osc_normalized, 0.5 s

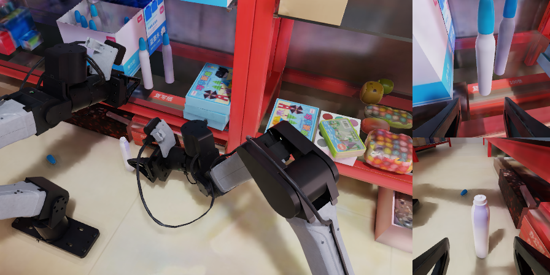R 223 214 88, 1 97 -22, 100 -1 -1, 68. L 314 275 231, 93 -13 -35, -15 -99 -1, 46. Camera -221 -142 736, 63 25 -74, 38 -93 0

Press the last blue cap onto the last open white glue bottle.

[0.000, 0.000, 0.000, 0.000, 0.000, 0.000, -0.40, -0.131, 0.057, -0.125, 0.359, 0.396, -0.107, 0.05]
